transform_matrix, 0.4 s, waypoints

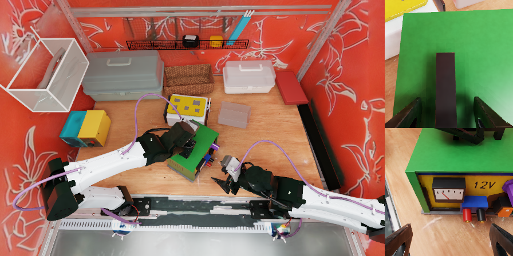R 114 -70 135, 46 76 -46, 86 -52 0, 72. L 231 49 151, 55 -33 -76, -54 -84 -2, 45. Camera -117 12 845, 51 3 -86, 2 -100 -2
right matrix: 0.236 0.855 0.461 0.114 0.397 -0.518 0.758 -0.070 0.887 0.004 -0.462 0.135; gripper: 0.072
left matrix: 0.638 -0.538 0.551 0.231 -0.422 -0.843 -0.334 0.049 0.644 -0.020 -0.765 0.151; gripper: 0.045

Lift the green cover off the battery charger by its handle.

left matrix: 0.631 -0.538 0.559 0.234 -0.414 -0.843 -0.344 0.047 0.657 -0.015 -0.754 0.155; gripper: 0.000
